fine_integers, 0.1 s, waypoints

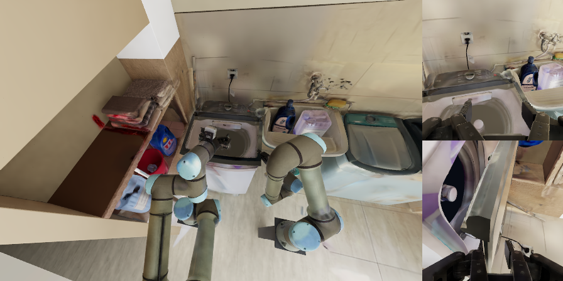R 451 -91 138, 70 70 -14, -3 23 97, 30. L 339 144 480, 83 -17 -53, -20 -98 0, 72. Camera -57 42 1073, 50 20 -84, 21 -97 -10
45128,-9128,13761,5953,19141,15375,2992,33903,14421,48038,26523,-2702,14690,7178

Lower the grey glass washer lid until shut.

44736,-9232,12129,5332,18565,15428,3035,33825,14412,48047,26541,-2684,14678,7154
